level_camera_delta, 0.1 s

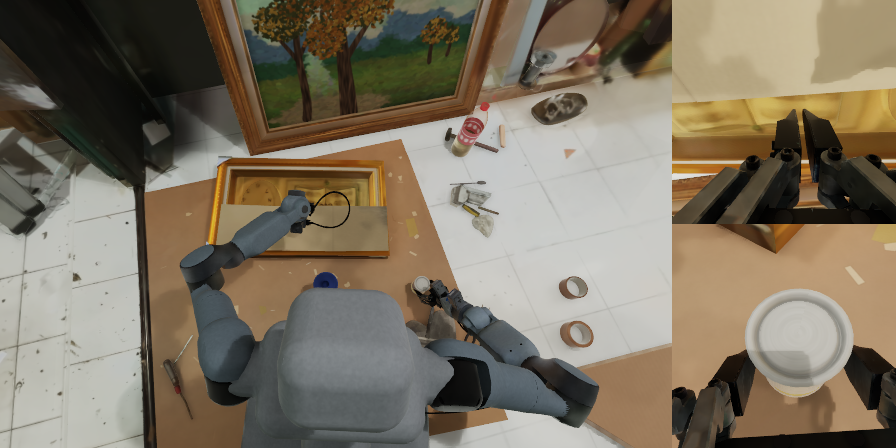R 342 1384 287, -42 72 55, 79 0 61, 62. L -123 1314 603, 4 90 44, -100 0 9, 6. Camera 1446, 0 93 37, 100 0 0

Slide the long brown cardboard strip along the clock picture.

R500500500500500500459 L494511516497496502499
